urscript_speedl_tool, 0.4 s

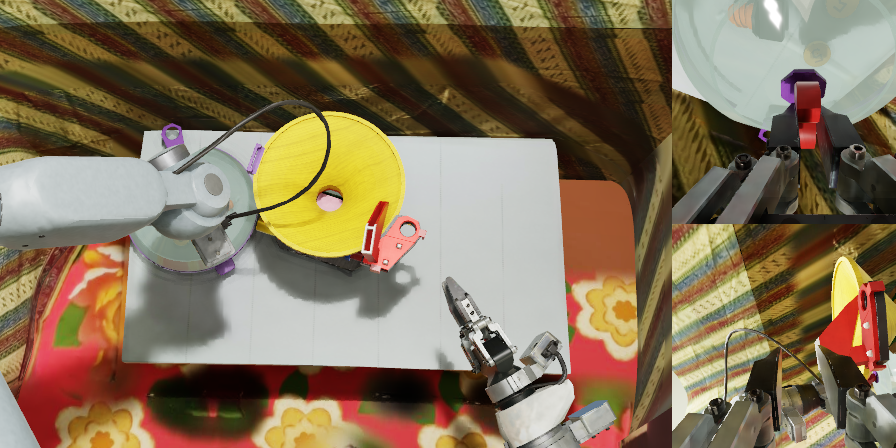R 143 1051 209, -49 -2 87, -6 100 -1, 25. L -228 1209 385, -19 93 32, -86 0 -51, 12. Camera 1316, 0 96 27, 100 0 0

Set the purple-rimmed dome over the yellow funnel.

speedl(in_tool([0.000, 0.000, 0.000, 0.00, 0.00, 0.00]), a=5) # right
rq_move(194) # right
speedl(in_tool([-0.079, 0.058, -0.125, 0.42, 0.00, 1.01]), a=5) # left
rq_move(255) # left
